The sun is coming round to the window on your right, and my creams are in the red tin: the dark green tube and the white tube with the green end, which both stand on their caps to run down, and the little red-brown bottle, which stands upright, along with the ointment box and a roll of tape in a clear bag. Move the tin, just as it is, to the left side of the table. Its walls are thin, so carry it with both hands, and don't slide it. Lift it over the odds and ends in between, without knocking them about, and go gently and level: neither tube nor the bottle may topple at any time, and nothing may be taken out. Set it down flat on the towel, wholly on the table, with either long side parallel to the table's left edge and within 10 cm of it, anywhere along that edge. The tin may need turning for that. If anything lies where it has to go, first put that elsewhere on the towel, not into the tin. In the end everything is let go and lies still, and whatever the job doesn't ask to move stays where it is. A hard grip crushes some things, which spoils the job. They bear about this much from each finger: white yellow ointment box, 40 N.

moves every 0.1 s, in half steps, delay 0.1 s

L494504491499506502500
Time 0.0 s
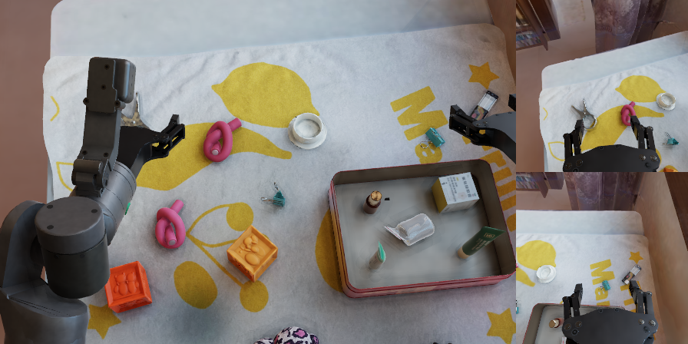C568 R579671339486558580598498519072e612660215 L470670335510556582599500488073e444661209

L485508482496510502500
L465520462492520505500
L453526446489530507500e379412450
L430536430486538512500e361374439
L421544419484544514500
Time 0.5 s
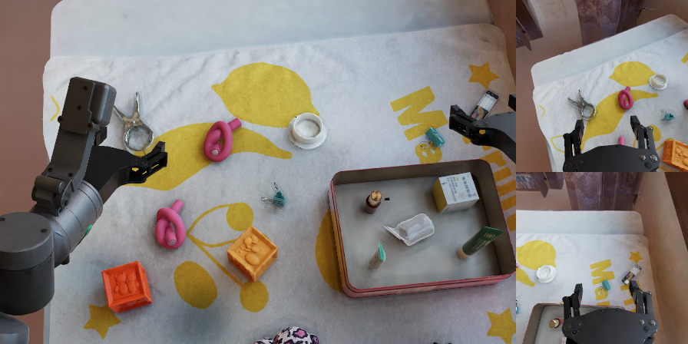C568 R579671339486558580598498519072e612660215 L464674327524561576595500469073e428649203

L416550414482544515500
L419550413482546515500
L419548413482546515500
L419548413483544513500
L428542426484538511500
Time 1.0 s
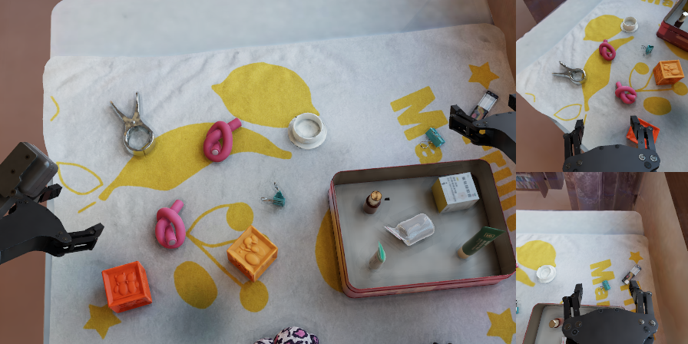C568 R579671339486558580598498519072e612660215 L445685303547574548570503428073e409619193

L436536435485534510500
L457524455491524506500
L470516472495514504500
L488508486496506502500
L493504496
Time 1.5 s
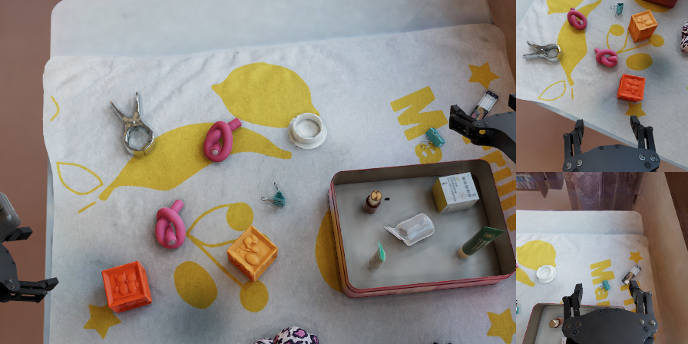C568 R579671339486558580598498519072e612660215 L435691293551579533555500417073e406612194

hold
hold
hold
L508506498500506500500
L518512494500510500500
L538524488501518498500
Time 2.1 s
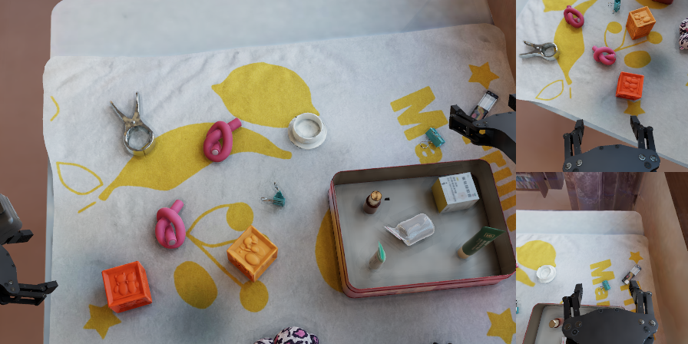C568 R579671339486558580598498519072e612660215 L436692292551580531552500415073e405610197

L555534482501526498500
L563540477499530497500
L563542477499530497500
L543532484500522500500
L525520490499514502500
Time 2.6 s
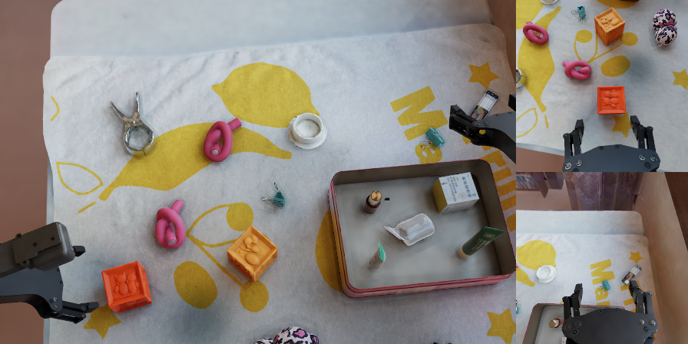C568 R579671339486558580598498519072e612660215 L451701287559579518531499405073e403606205

L512506500500506500500
L507498504
hold
hold
hold
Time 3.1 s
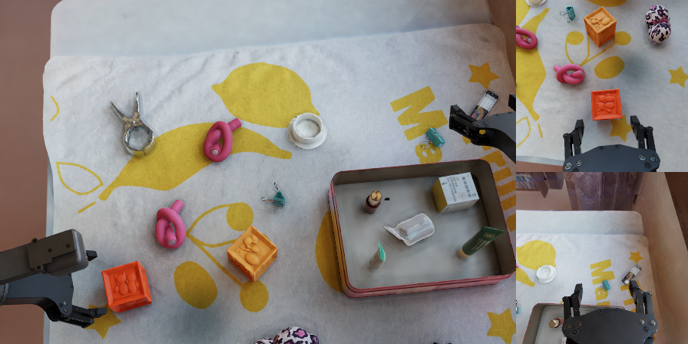C568 R579671339486558580598498519072e612660215 L452702287559579517528500404073e403608207

L512506503
L523512505
L537526508
L544538513
L535546512
L518548509
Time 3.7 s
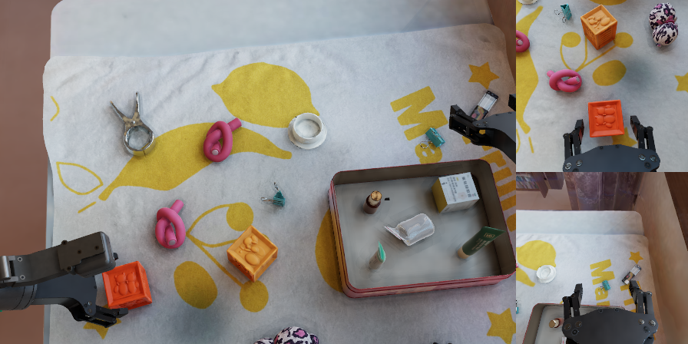C568 R579671339486558580598498519072e612660215 L459709288559579516528499404073e405618206

L507536504
L503520502
L501508503502498501460
L500506500500498500460
L501504498500500500460
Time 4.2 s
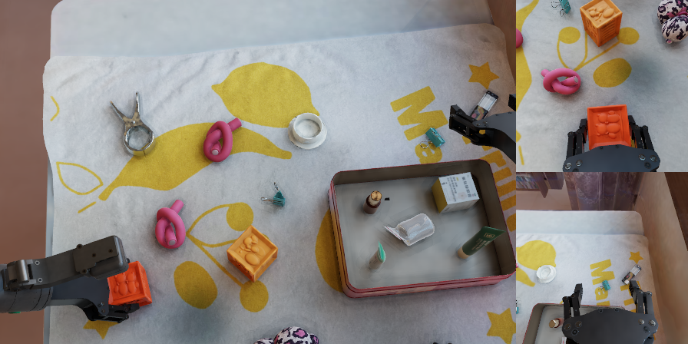C568 R579671339486558580598498519072e612660215 L460715289559579518529500404050e408625207

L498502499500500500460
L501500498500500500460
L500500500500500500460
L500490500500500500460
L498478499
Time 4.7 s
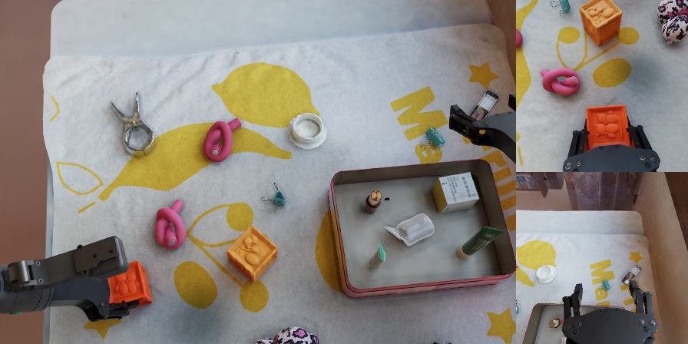C568 R579671339486558580598498519072e612660215 L461715289559579517529499404047e408624207

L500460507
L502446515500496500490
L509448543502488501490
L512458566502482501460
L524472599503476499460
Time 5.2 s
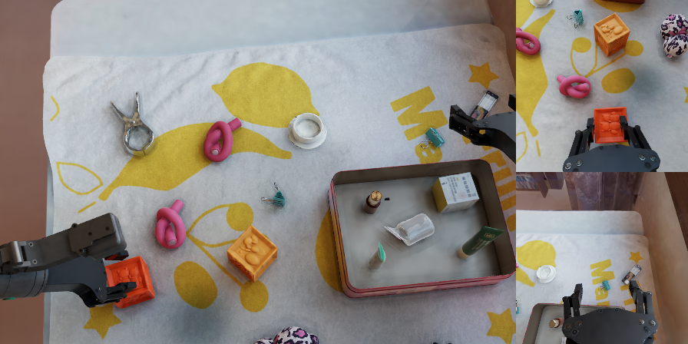C568 R579671339486558580598498519072e612660215 L461705294557579521535499406030e407622208

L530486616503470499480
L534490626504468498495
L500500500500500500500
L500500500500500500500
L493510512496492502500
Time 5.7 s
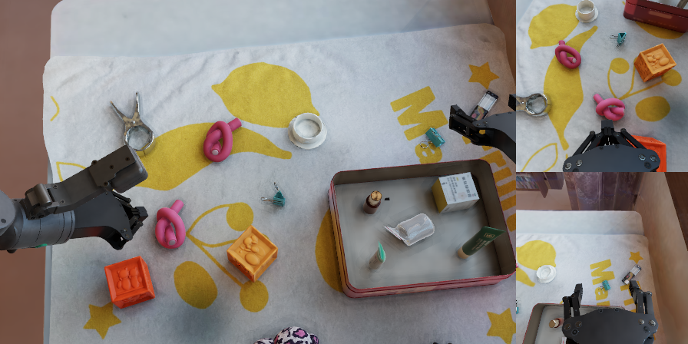C568 R579671339486558580598498519072e612660215 L464704310552580529551499414000e412633215

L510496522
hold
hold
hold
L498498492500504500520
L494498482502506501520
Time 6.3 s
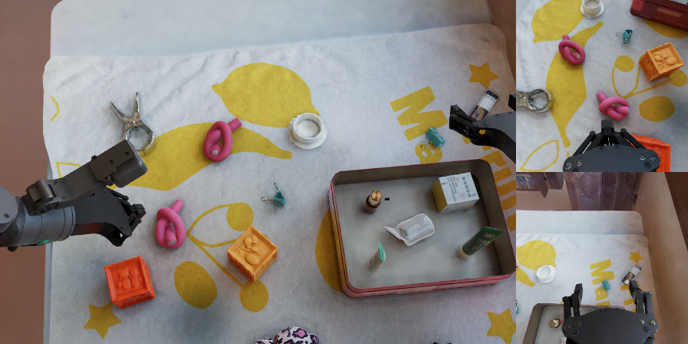C568 R579671339486558580598498519072e612660215 L465703313553579531552499414002e412633216

L483498462502510501535
L475498445500514500523
L465498430499518502533
L463498422499522502523
L466498425499520502526
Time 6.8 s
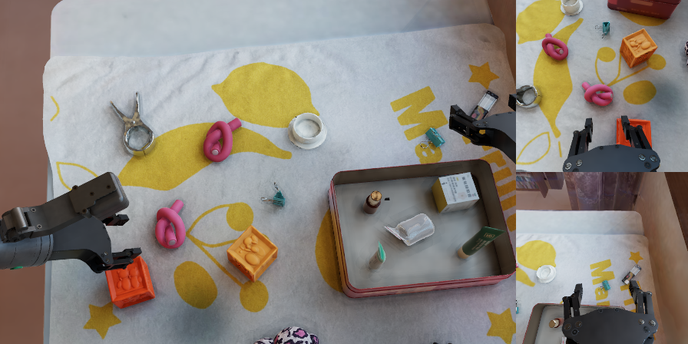C568 R579671339486558580598498519072e612660215 L460702300557578524539500408057e407623210

L469500432499518502515
L478500452499512502508
L485502467498508503500
L493502484
L499502495
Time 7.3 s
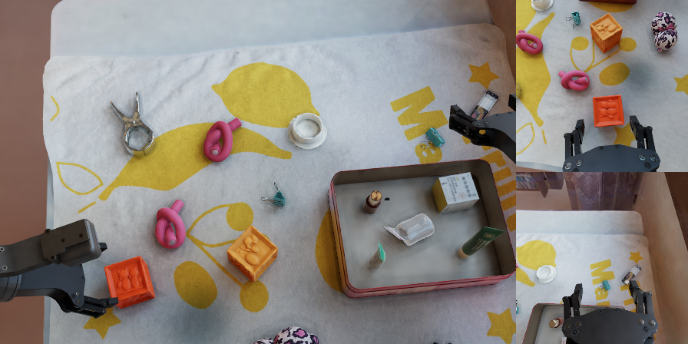C568 R579671339486558580598498519072e612660215 L455701289559579518530500405071e404611207

hold
hold
L509506501
L517514503
L529532506499498497500
L533546508
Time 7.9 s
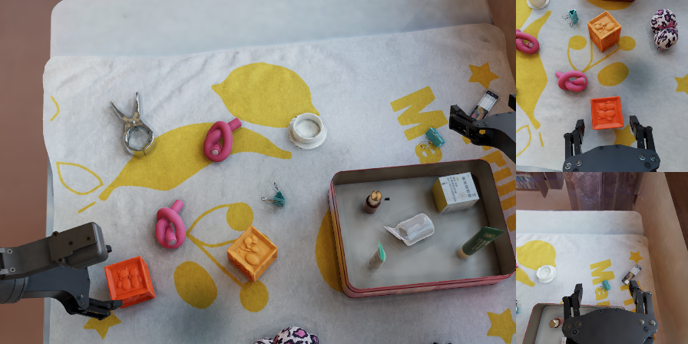C568 R579671339486558580598498519072e612660215 L458705290558579518530500404071e405616207

L523552505
L511550505
L503536502
L502520501
L499508502500500500460
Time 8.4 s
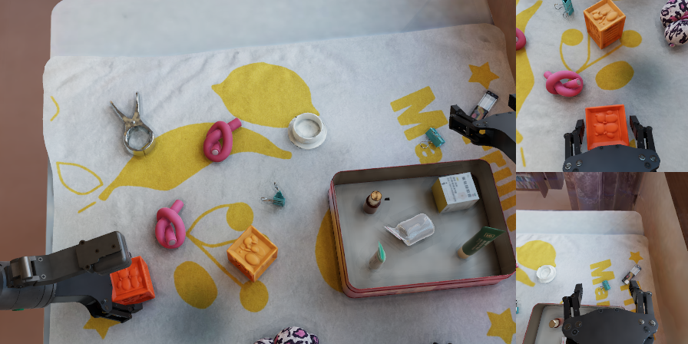C568 R579671339486558580598498519072e612660215 L461715290559579518530500405071e409626207

L499504502500500500460
L499500502500500500460
L500500500500500500460
L500500500502500501460
L500500500502500501460
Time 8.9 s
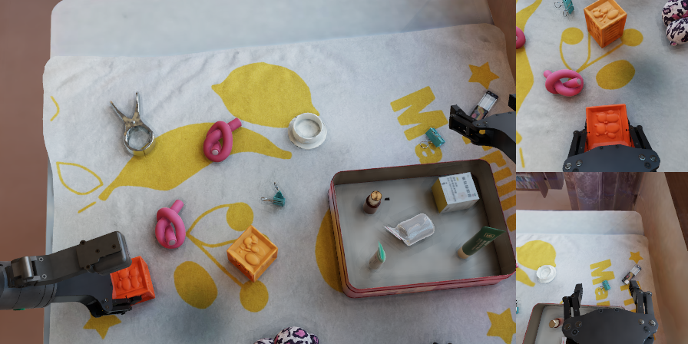C568 R579671339486558580598498519072e612660215 L461716290559579518530500405046e409626207

hold
L498490499
L498478499
L499458509500498500490
L501446517500496500490
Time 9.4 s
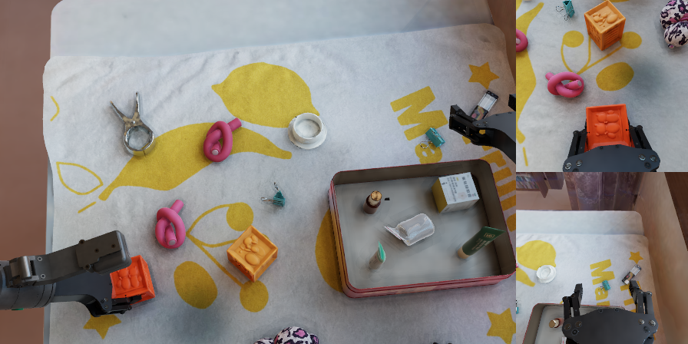C568 R579671339486558580598498519072e612660215 L461713290559579519531500405046e408625207

L509448543500488500490
L514458562499482502490
L524470594503476499490
L529484614503472499490
L532492625502468497490
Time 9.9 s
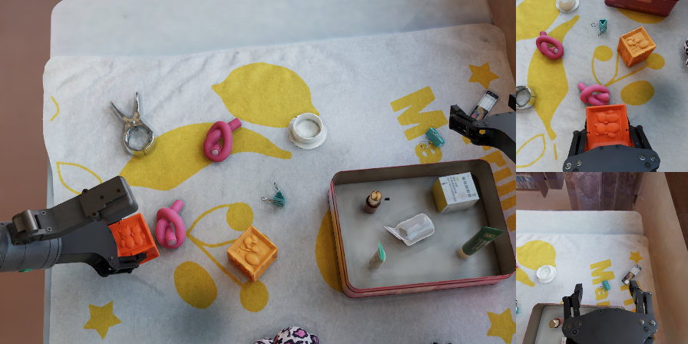C568 R579671339486558580598498519072e612660215 L464704305554580527545499411046e410629212

L531490629504468498490
L531492626503468499490
L532492625501468498490
L533492623501468498490
L530494624501468498490
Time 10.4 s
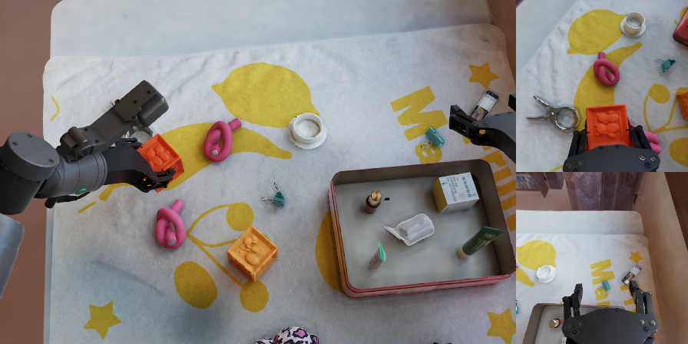C568 R579671339486558580598498519072e612660215 L471704339542580543572500430046e426645233

L531494622501468498490
L529494621501468498490
L530500612501470498490
L526508603501472498490
L521528574501480498490
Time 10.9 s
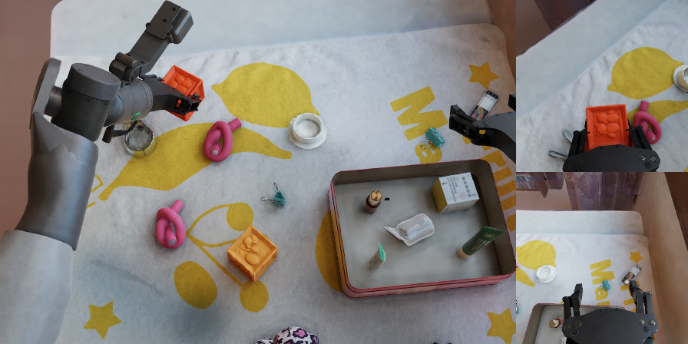C568 R579671339486558580598498519072e612660215 L477705368529579554588500453046e445649252

L515542552501488498490
L504550524498494499490
L500546507
L499532502
L502518501
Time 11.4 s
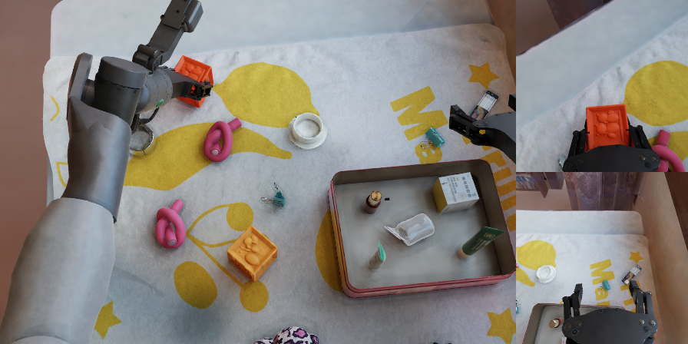C568 R579671339486558580598498519072e612660215 L479715375526579556591500458046e454648260

L501504503
L500502500
hold
hold
L501498498500500500520
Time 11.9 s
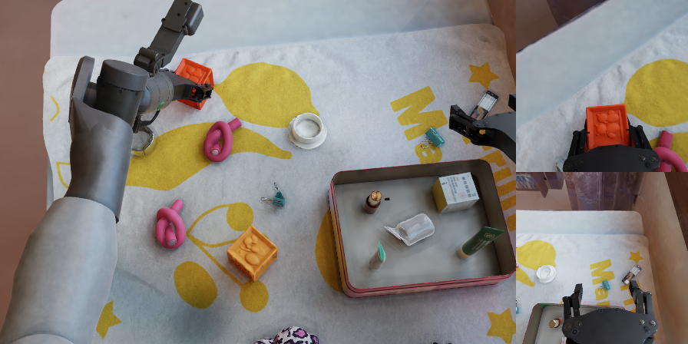C568 R579671339486558580598498519072e612660215 L479716375526579556591500458046e455648260

L501498498500500500520
L500496500500500500523
L498498499499500502511
L500486500500500500505
L499474502
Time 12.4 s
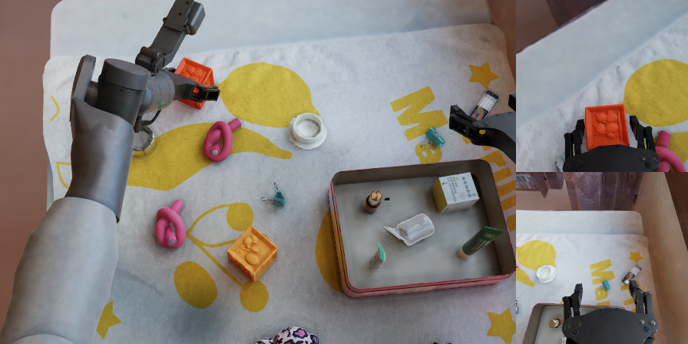C568 R579671339486558580598498519072e612660215 L479714375526579556591500458071e454649259

L496456491500498500500
L496444476500494500500
L493448449503490499500
L493462423504486498500
L490488393504482498500
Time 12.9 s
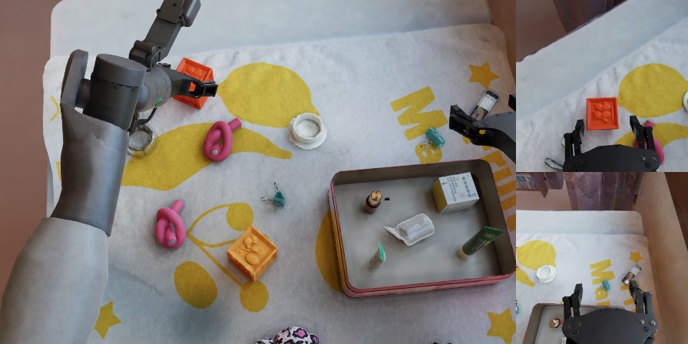C568 R579671339486558580598498519072e612660215 L478703366522578558593500464071e452654248

L490502377504480498500
L489514367502478497500
L492510367504478498500
L492510367502478497500
L492512367502478497500
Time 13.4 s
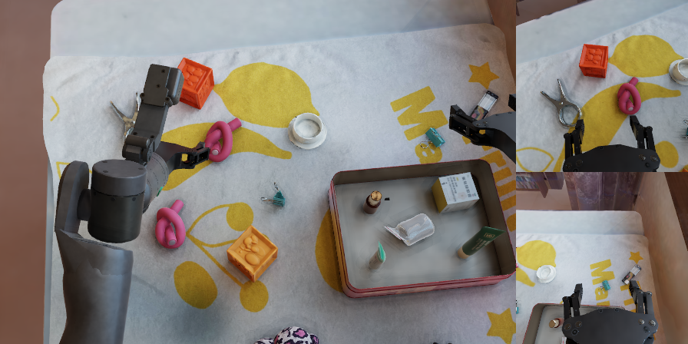C568 R579671339486558580598498519072e612660215 L475703335511576565599501483071e457664217

L491512380502480497500
L493510393501482498500e521480381
L492506425500488500500e507480420
L498506450500494500500
L497502477
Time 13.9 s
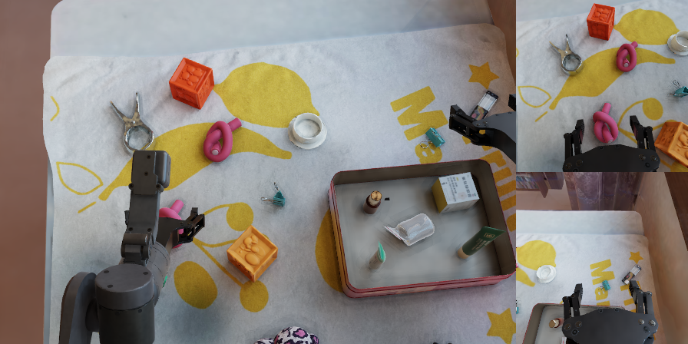C568 R579671339486558580598498519072e612660215 L473705314503574567600500495071e463663192

L500502493
hold
hold
L497508501501498498500
L498518503501496498500
L499542502498494499500
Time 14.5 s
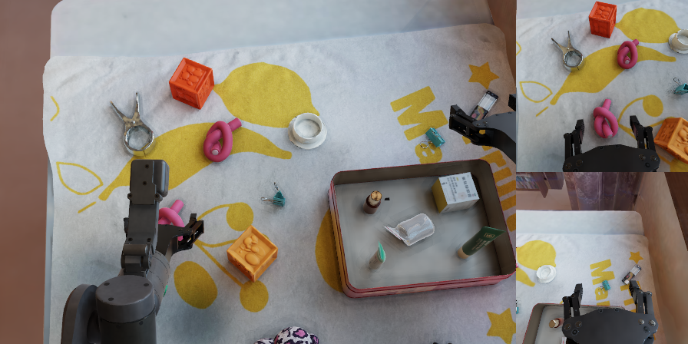C568 R579671339486558580598498519072e612660215 L473706312502574568600500497071e463662190

L499558502498494499500
L500558500e489500503
L500550500e481498505
L498532499499502502492
L500518500499500502492
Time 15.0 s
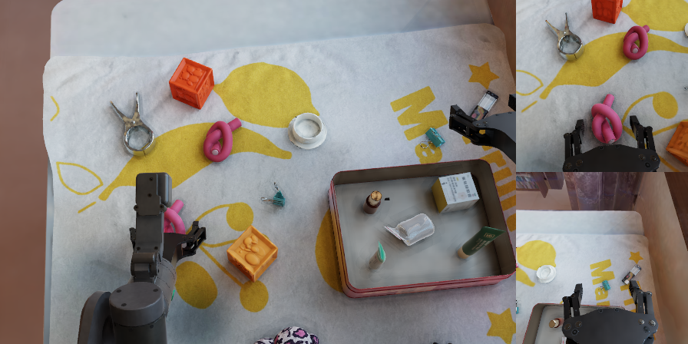C568 R579671339486558580598498519072e612660215 L472718313500574567600499501070e463662190

L499506502500500500460
L502504501500500500460
L502502501500500500460
L500500500500500500460
L500500500500500500460
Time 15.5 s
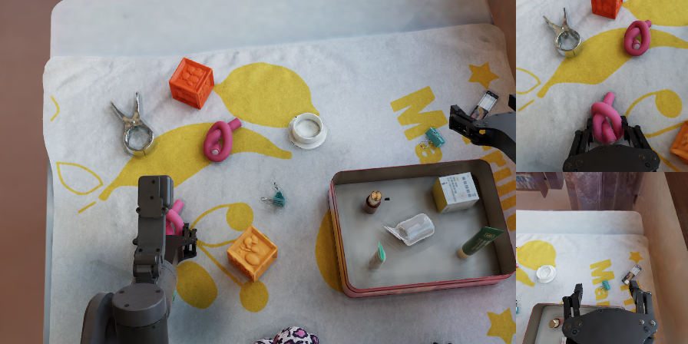C568 R579671339486558580598498519072e612660215 L472720313500574567600500501040e463662190

L500500500500500500460
L500488500
L502476501
L505456508
L506442513501502498490
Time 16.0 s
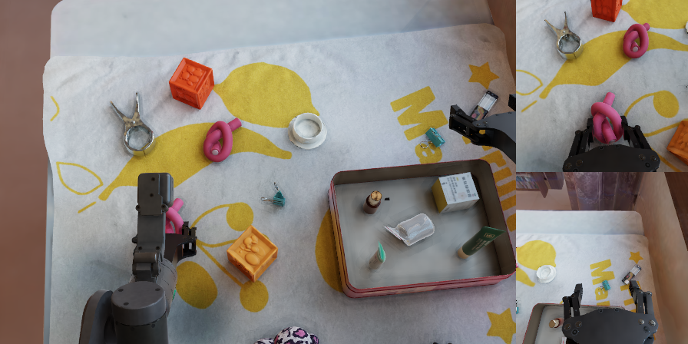C568 R579671339486558580598498519072e612660215 L473716312500575566600500500040e463663193

L520440540503508499490e488512542
L531448561503510499490
L545466588502516501490
L556484604502518501490
L562492613503520499490
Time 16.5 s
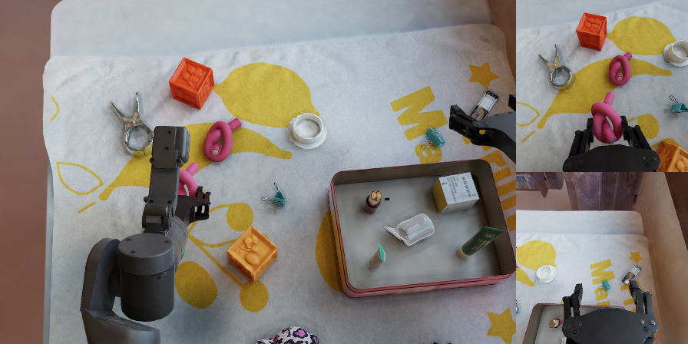C568 R579671339486558580598498519072e612660215 L480706326506575566600500492040e462665206

L564494614501520498490e483494628
L562494613500520500490e483482628
L556494616502520504490
L560494614502522501490
L559494611500520500490
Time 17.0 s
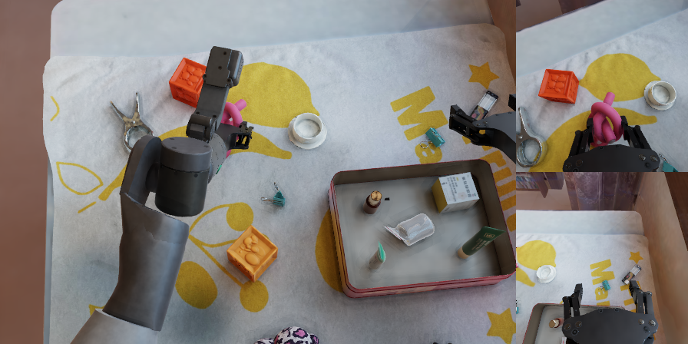C568 R579671339486558580598498519072e612660215 L496706354518574564596499474040e460662236

L552502604501518503490
L550512596501516503490
L535534566499512502490
L524546545500508500490
L507556519
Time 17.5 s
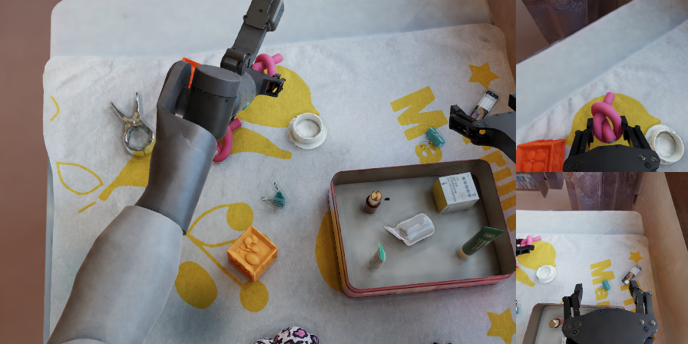C568 R579671339486558580598498519072e612660215 L509710376527574562592500460040e465651259

L501552505
L500536500e501490510
L501518498e495492509
L495504501
L493502500
